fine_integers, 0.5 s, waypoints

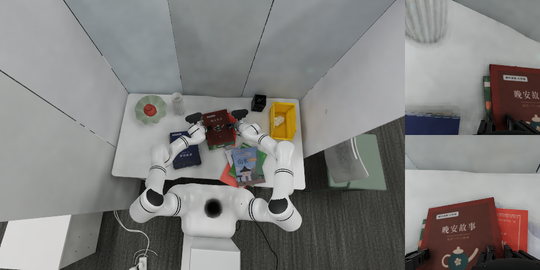R 503 -106 47, 43 25 -87, 24 -96 -16, 20. L 468 45 31, 40 -16 -90, 27 -92 28, 20. Camera 16 49 1310, 30 1 -95, 6 -100 0
50278,-10563,4689,-28373,-2863,-6830,1970,46800,4469,3124,28184,4771,5514,1951

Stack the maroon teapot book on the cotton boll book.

49778,-8789,7289,-27730,-2345,-6493,1852,47112,2483,6324,27249,4805,5509,1892
